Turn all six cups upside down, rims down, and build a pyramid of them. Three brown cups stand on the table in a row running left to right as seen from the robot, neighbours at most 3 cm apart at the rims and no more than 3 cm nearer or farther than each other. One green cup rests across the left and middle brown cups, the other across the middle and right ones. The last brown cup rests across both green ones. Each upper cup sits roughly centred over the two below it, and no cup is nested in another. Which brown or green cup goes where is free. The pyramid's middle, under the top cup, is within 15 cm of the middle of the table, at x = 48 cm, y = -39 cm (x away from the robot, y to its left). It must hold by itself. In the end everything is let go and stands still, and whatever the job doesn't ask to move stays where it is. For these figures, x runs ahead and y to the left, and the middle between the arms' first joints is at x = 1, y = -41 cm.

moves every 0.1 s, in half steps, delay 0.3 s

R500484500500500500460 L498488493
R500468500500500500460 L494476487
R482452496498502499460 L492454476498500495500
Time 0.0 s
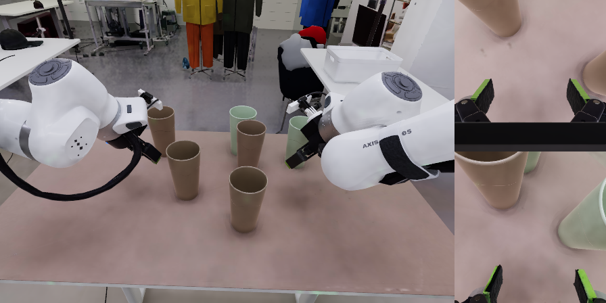C537 R556616387480584550579484559083e604507263 L447618389519586547586509449083e398508265

R465448492496504501470 L489446471493500489500
R444460491489512500482 L492440474488500481500
R439470491483518500493 L496440482483498475500
R457484495487514500500 L501458492488500481500
R455484496487516500500 L503458499488502479500
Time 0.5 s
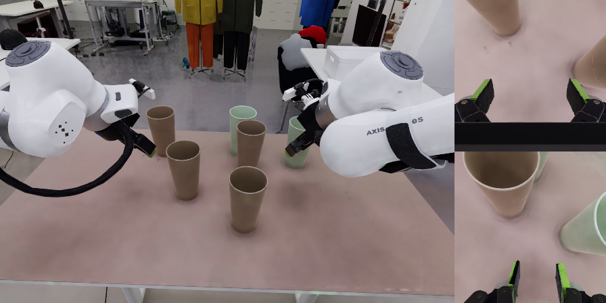C537 R549606386481586548582487556038e604507259 L445607384524586544587501450083e392509258

R451486493483522500500 L505452504484498473500
R453484494487514500500 L503458503488500479500
R458484498487512500500 L504460506490502481500
R457492495485518501500 L514458509486498474500
R429482490481520500500 L512442519482500468500
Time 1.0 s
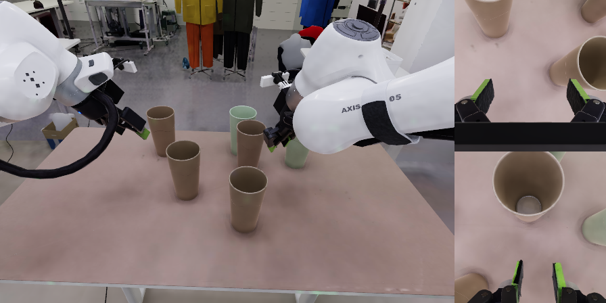C537 R535601383487592538589494545038e600507262 L445594384541584534585477453083e383510255

R434480493483518500500 L509446522483500471500
R446486496485518501500 L515456522483500471500
R443488494485516501500 L515456524485500471500
R445488493485516499500 L511458523484500473500
R447488494485516499500 L513460524484498473500
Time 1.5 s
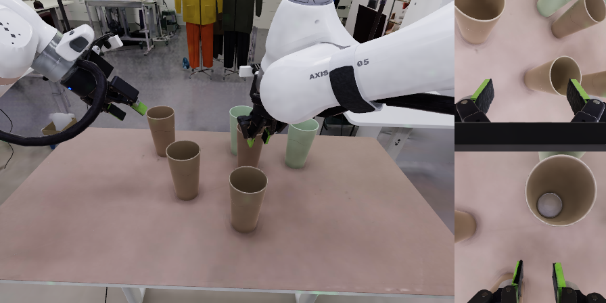C537 R522598381491596526596501529038e596508270 L449583388561576524577450460083e380511260

R451490495487516500500 L513464522485498471500
R451490493487516502500 L512464521485500471500
R455490495487514500500 L510468519485500471500
R456492493487514500500 L512468519485498471500
R457492495487514500500 L513472517483498471500
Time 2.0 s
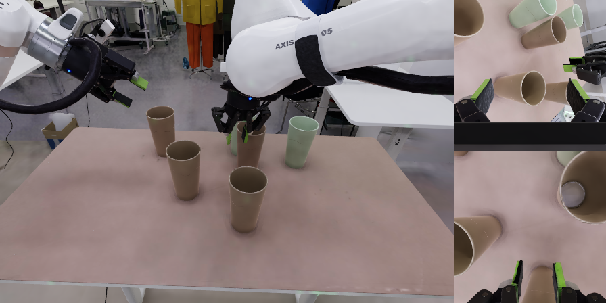C537 R508596379493599514599505514038e592510281 L451572393578560515562427470083e380510268

R461494497489512500500 L512474515483500471500
R465494496489512500500 L510474514484498469500
R465496496491510501500 L510476512484498467500
R468498495494508500500 L510480508482498466500
R472498496494506500500 L508484507484498469500
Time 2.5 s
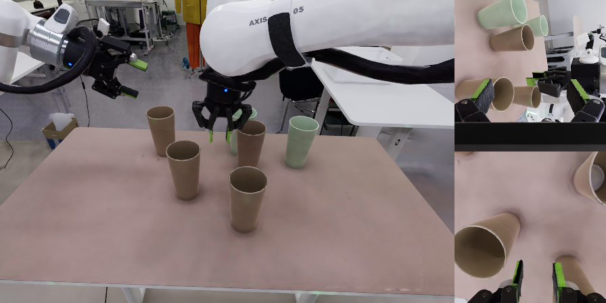C537 R498594377493600504600507501038e588513290 L454565397592539508540410484083e384509275

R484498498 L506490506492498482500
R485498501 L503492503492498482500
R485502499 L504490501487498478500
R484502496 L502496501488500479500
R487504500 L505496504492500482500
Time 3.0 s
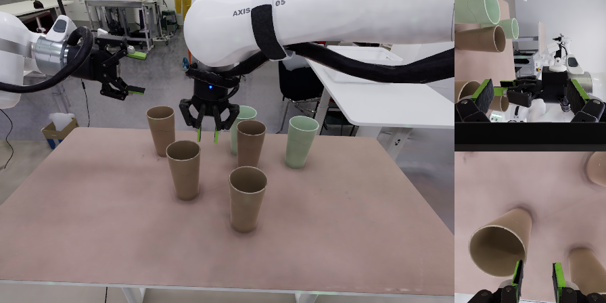C537 R492594376493600500600507497038e585516295 L456561398598518507518402497083e387509281

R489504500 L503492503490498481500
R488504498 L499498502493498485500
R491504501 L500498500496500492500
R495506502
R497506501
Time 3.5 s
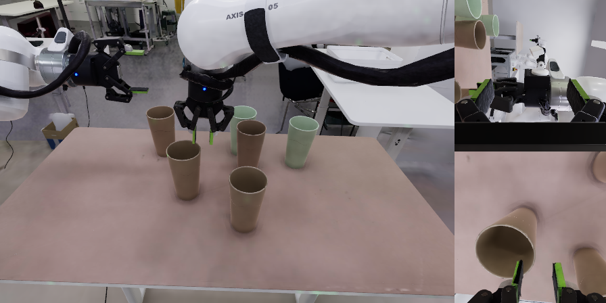C537 R489595375493600500600507497038e583517297 L457560398600502507501400507083e391509284

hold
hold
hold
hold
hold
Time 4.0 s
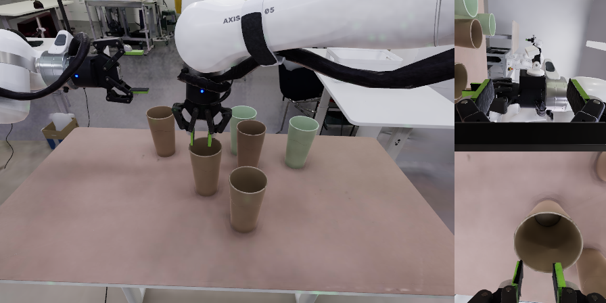C537 R488596376493600500600507497038e583517297 L457560398600501507501400507083e391510285

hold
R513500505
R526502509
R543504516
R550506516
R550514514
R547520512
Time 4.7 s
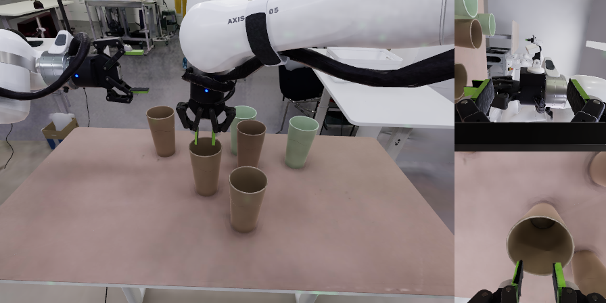C537 R493597378494600501600506497038e585516296 L457559398600501507500400507083e391510285

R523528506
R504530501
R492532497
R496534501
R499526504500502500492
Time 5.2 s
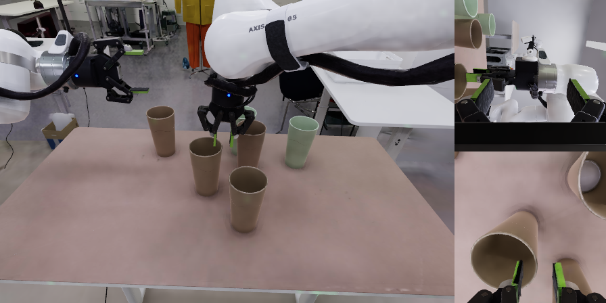C537 R502602380494600501600506497038e587514294 L457559398600501507500400507083e391510285

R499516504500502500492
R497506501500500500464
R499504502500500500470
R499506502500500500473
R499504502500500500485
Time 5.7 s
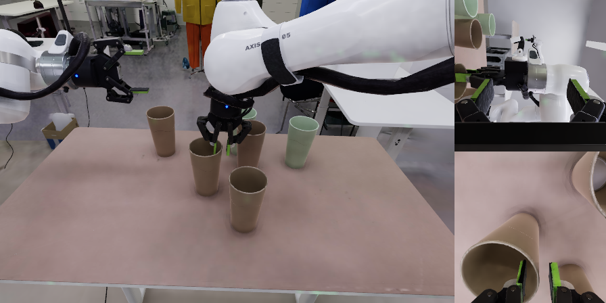C537 R501607380493600500600507496027e587515295 L457559398600501507500400507083e391510285

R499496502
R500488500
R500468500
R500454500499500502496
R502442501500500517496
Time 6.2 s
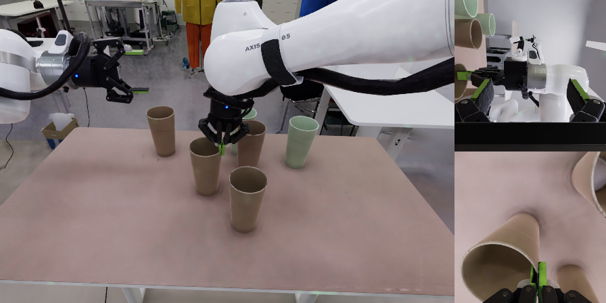C537 R501607380493600501600507496004e587514294 L457559398600501507500400507083e391510285

R504442499502498530496
R516446504504498537496
R515454499504500537496
R516464504503500539496
R521468507503498539496
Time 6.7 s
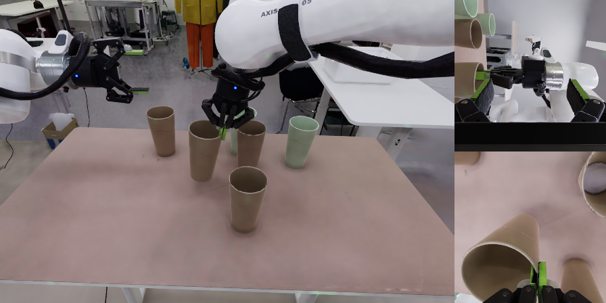C537 R502593381476597503597524497004e591512287 L457559398600501507500400507083e391510285

R527470508505498540496 L511502500
R524470509505500540496 L522502497
R529476508505500540496 L537504496
R528478510505498540496 L544502497
R532480511505498540496 L547500493
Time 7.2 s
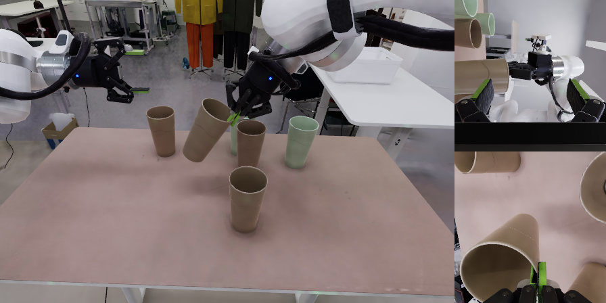C537 R508584384445583506583556498004e596508276 L459560398600501506500400507083e392510285

R531480509503500539496 L547500493
R530482511505500540496 L545500493
R529482513505498540496 L543500494
R528484512505498540496 L538500495
R526482511505500540496 L536500496
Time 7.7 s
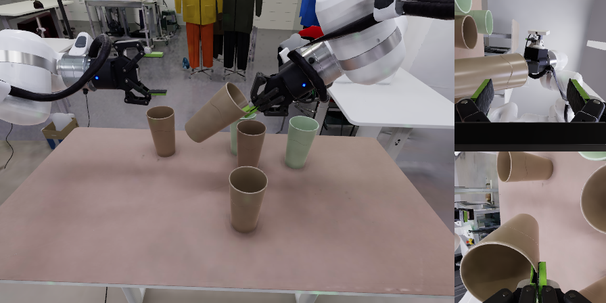C537 R516579387420559509559581500004e600507272 L471560397600501506501400508083e393509285

R521484512505500540496 L534500495
R519484511505500538496 L531500496
R511488510504500525496 L518500498
R508490507503500522496 L513500498
R503484503504498525496 L514502497
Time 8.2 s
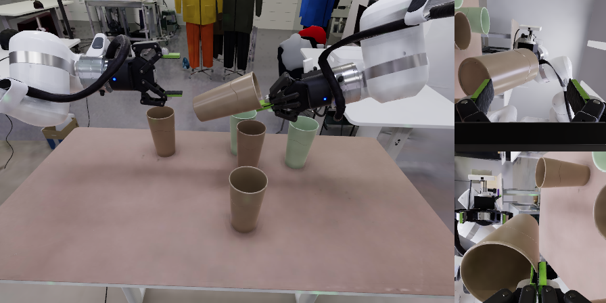C537 R523575389405528510528596503004e602508275 L480560396600501506500400508083e394509285

R510486508505500527496 L518502498
R507492509503500527496 L515502499
R498482506503500527496 L513500498
R500484506504500525496 L513500498
R502488505504502518496 L513500498
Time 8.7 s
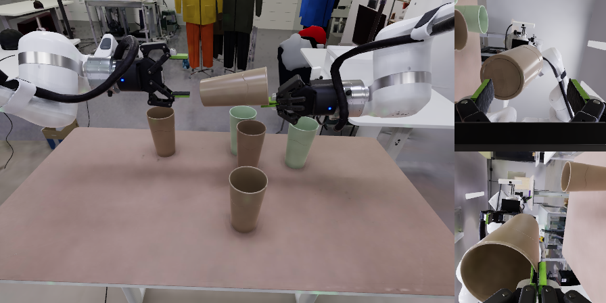C537 R525574390401510510511599505004e603508280 L483560395600501506500400508083e395509285

R499488504503500514496 L511500500
R497490501502500507496 L508500501
R499494504 L504502501
R501496504
R501496504
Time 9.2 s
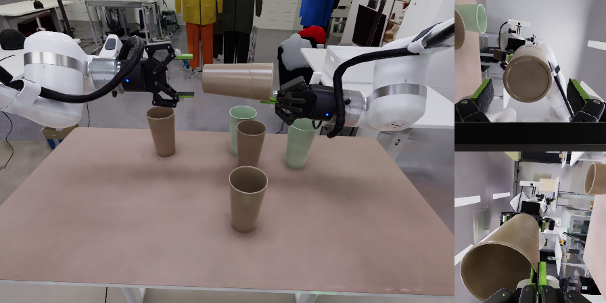C537 R524571391401494510494600507004e603509284 L486560395600501506500400508083e396509285

R501496504
R501496504
hold
hold
hold
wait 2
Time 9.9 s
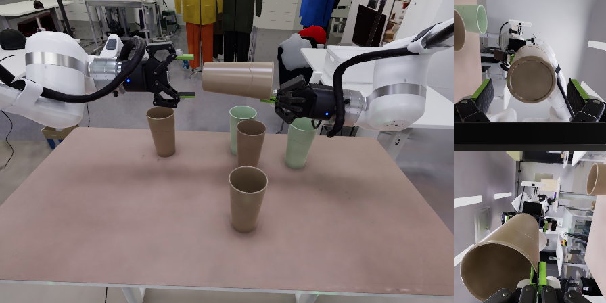C537 R524570391401493510494600508004e603509285 L486560395600501507501400507083e397509285

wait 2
L522498497
L543496494
L555498494
L549500499
L535500502
L529500502
L516500502502498501460
L508502501502498501460
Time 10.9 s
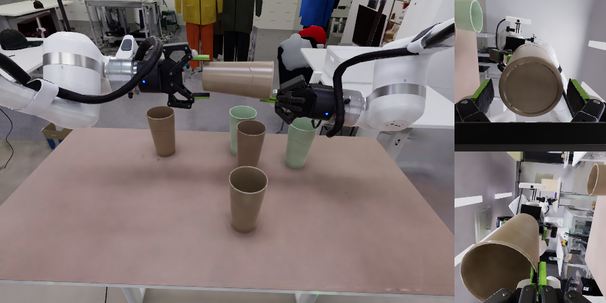C537 R524570391401493510494600508004e603509285 L497560393600501506500400507083e399509285

L504500501500500500460
L503500499500502500460
R500500500500500500534 L503500499500502500460
R500500500500500500534 L501500498500502500460
R520500499500500500532 L492500499
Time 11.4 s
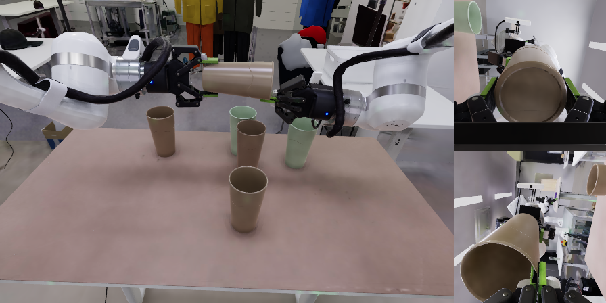C537 R525570391401493510494599508004e603509285 L500560394600501508501400507070e400509286

R540502495500500500521 L482500502
R550506484499500497510 L467502499501500509490
R544508473 L458506491502500518490
R520514461498500482500 L446512479503500529490
R509520457496500469500 L439522470501500534490
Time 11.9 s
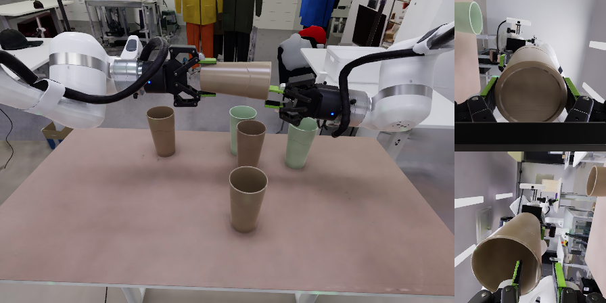C537 R529570391401492511493599508038e604509284 L497560394600502507502400506070e399509285

R501514468497500473500 L458518476500500523490
R497512471497500473500 L461518473503502522490
R500528470495500466500 L460536469503502529490
R499516474497500473500 L465522475500500523490
R496506469497500473500 L467520469501498522490
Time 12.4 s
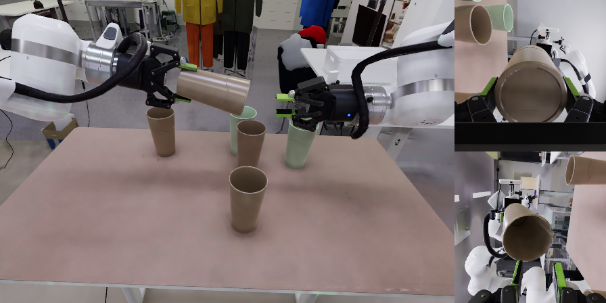C537 R533574383401511510512599506038e605507271 L484565389596526507526403503070e386509276

R499528466495500466500 L468540465502500530490
R494532457497500456500 L467546454504500536490
R490520450497502456500 L468540452503500533490
R496530452496502458500 L479548458502498535490
R495532456496500458500 L486546461502498535490
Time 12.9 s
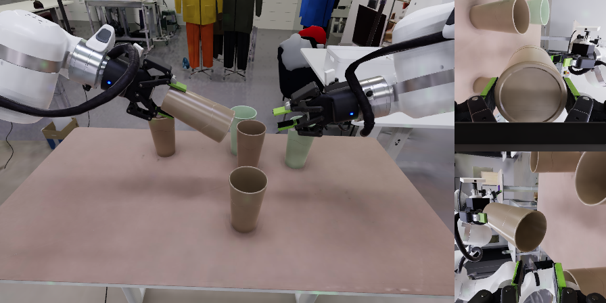C537 R532579375409540509541591503038e604507260 L475574380586550508550413501070e381510268

R493530459496500458500 L492542463502500535490
R495526460496502458500 L494542464503500533490
R496524463497502461500 L501540468505498534490
R500526464497502461500 L504540472504498536490
R498526470496502463500 L505536474504498536490
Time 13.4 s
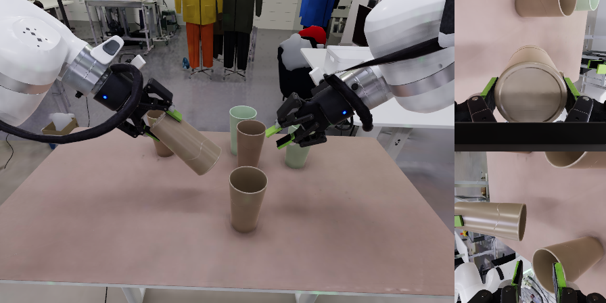C537 R529586363430571506571570500038e601509247 L472586370567573509574432499070e381510259

R499524474496502463500 L506532479502498535490
R500522477496502464500 L507534481504498536490
R499520478498502465500 L510530484504498537490
R500518483498500465500 L508526488503498539490
R501518485498500465500 L508522490503500539490
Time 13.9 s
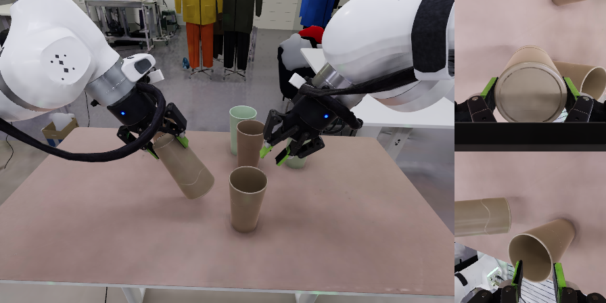C537 R528592354456590504590544497038e598511242 L474596363542590513591459497070e387509256

R501512496497502478500 L503512497502500524490
R503510499499502480500 L503510499503498520490
R505512498497500478500 L498512499505498523490
R501510496499500478500 L508512496504498525490
R501508503499502485500 L509508499501498515490
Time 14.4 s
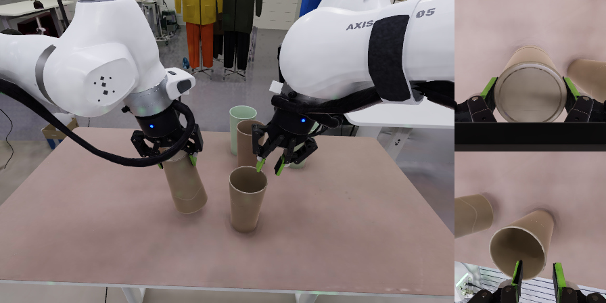C537 R527596350479598501598522497038e593511243 L475602360516597515599484496070e396508258

R508510503500502489500 L499510502500498511490
R502508501500500489500 L503510499501500509490
R501504503500500494500 L504510499502500507490
R503500503 L501508503
R503500503 L499504504
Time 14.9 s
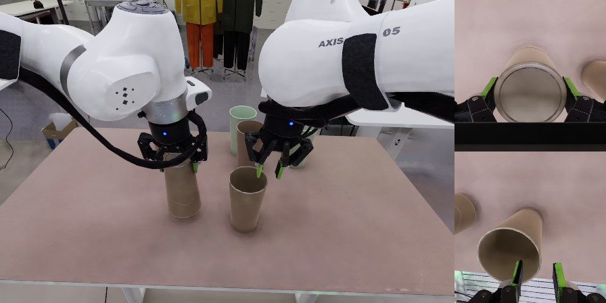C537 R527599349491600500600508497038e591510247 L477605358502599517600499496070e400508260

hold
hold
hold
hold
R502514501 L501510504
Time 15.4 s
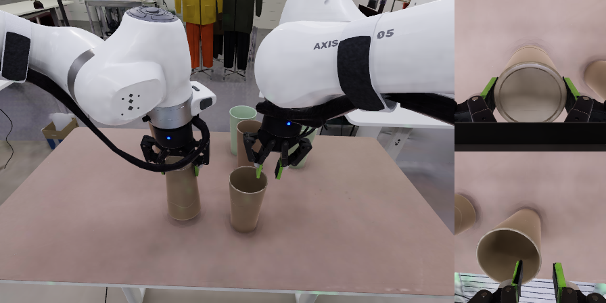C537 R527598350493600500600507496038e591510247 L477606358501598517600500496070e401508262

R500528500 L502520507
R497538501 L502524507
R495536502 L501520503
R497524503502500501492 L500512500
R499518502502500501492 L500510500
R499512502500500500464 L500508500
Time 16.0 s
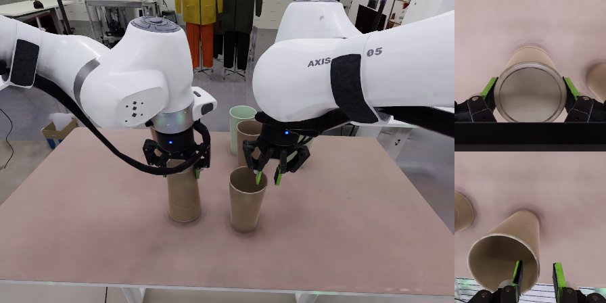C537 R527605349493600500600507496038e591510249 L478610360500598517600500496070e402508263

R498508499500500500470 L500508500
R497504501500500500473 L498502499500500500514
R499502502502500501484 L498500499500500500513
R499492502 L498486499500500500513
R499484502 L499474497500500500507
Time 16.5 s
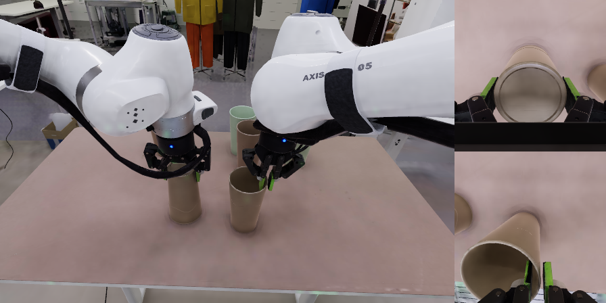C537 R527607350493600500600507497010e591510250 L478612359500598518600500496070e402508264

R502464501 L498450493
R503450499 L497440490
R502446518501500509496 L500430500497500497500
R502452535501500520496 L500430511
R504466542501500532496 L502436524495502483500
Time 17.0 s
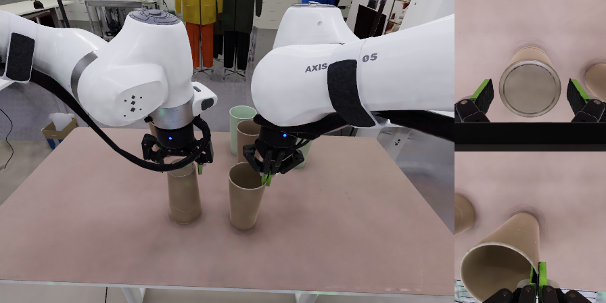C537 R527601350493600501600507496004e591510249 L478603359500598518600500497083e401508262

R498476535504500537496 L506440525496502471500
R495480532505500540496 L503448529495502462500
R499480533505498538496 L504450525495500462500
R500476536505498540496 L508454526495502460500
R497476537505500540496 L508456531495502460500
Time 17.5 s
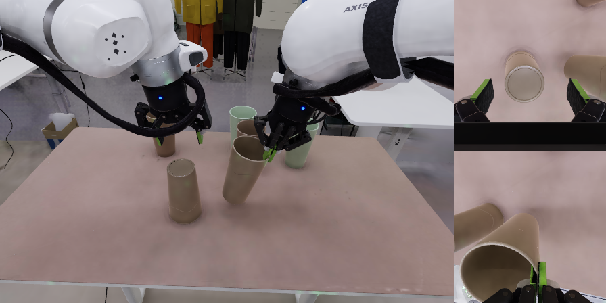C537 R527593360467594503594533496004e595509250 L478586366518597516598482497083e397508259

R496478541505500540496 L508458531495502462500
R498478542505500538496 L510460531496502463500
R497476544505500540496 L511462534496502463500
R497476544505500540496 L509468535496502463500
R496476541505498540496 L511472536495502462500
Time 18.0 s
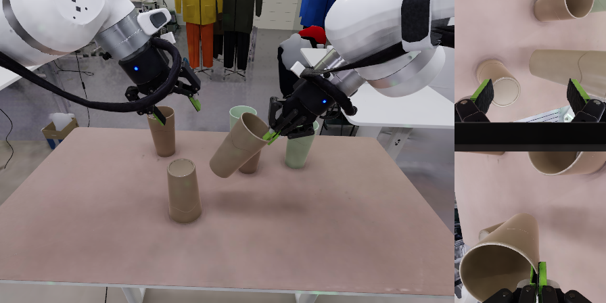C537 R527587369440580506580560498004e599508253 L480575373547587513588453498083e392508260

R497476539504498537496 L511474536496502463500
R497476537504500537496 L511478534496502463500
R497474537504500536496 L509478533496500463500
R497478533506500536496 L510482531496502463500
R496478530504500536496 L511484529496502463500
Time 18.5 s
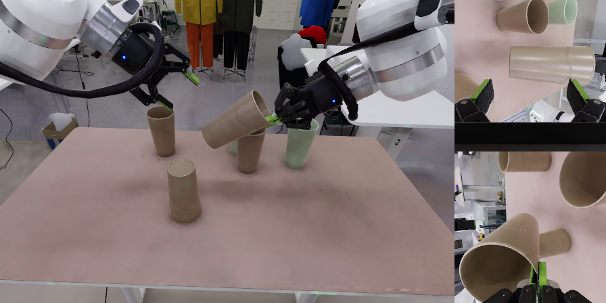C537 R527581380415552508552585501004e602507264 L482567383575565510566424500083e391508267

R495480526504500536496 L511486529497502461500
R496480524506500532496 L510490527496500463500
R496486516503502520496 L507494515498500476500
R498488512501502520496 L509492512499502478500
R496482511503500522496 L509488512499500474500
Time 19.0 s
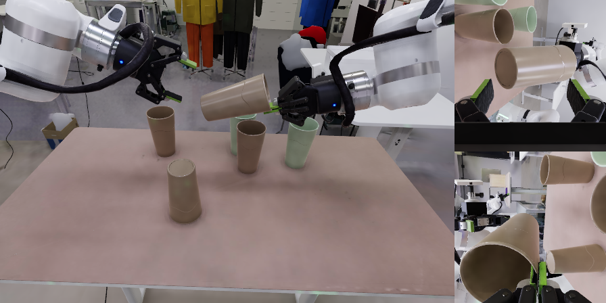C537 R526576387403523509524597504004e603507274 L484563391592537508537407504083e393508274

R500488513503500522496 L503496514499500474500
R500492513503500520496 L507498511499500474500
R495482509504502525496 L508486507498500470500
R497486508503502522496 L506494508499500474500
R498496506501500515496 L507496505499500480500
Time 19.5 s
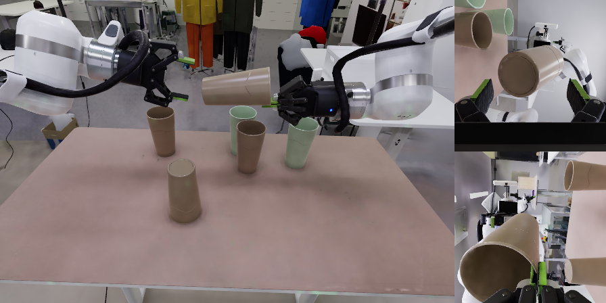C537 R525573390401506510507600506004e603508281 L485562394598518507518402506083e396508280

R499490504503500510496 L508488503500500483500
R499488504502502505496 L504492501500500489500
hold
L498496499
L498496499
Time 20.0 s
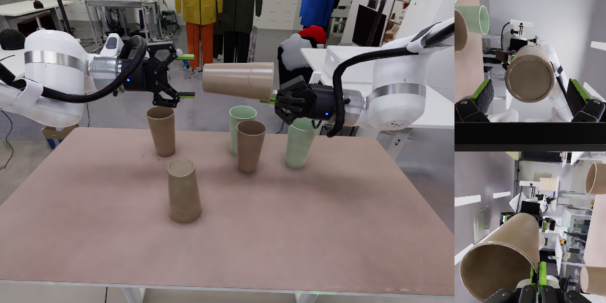C537 R524571391401494510495600507004e603509285 L487560395600502507502400507083e398509284

hold
hold
hold
hold
hold
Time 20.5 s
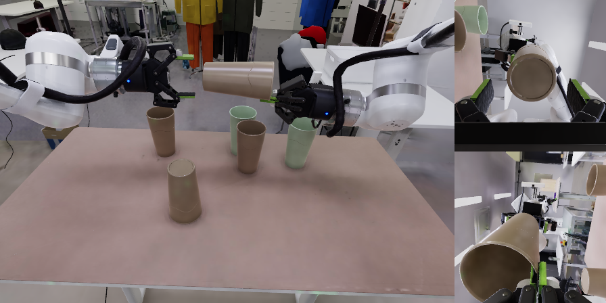C537 R524570391401493510494600508004e603509285 L487560395600501507501400507083e399509284

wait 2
L521498501
L542498500498502499500
L557498501
L552502504
L537500503
L527500501
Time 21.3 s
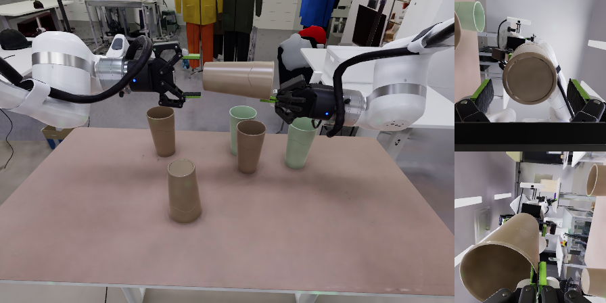C537 R524570391401493511494600508004e603509284 L493560394600501505500400508083e400509285

L516502504500500500460
L509502503500500500460
L505502504500500500460
L506500502500500500460
R500502500500500500534 L504500501500500500460
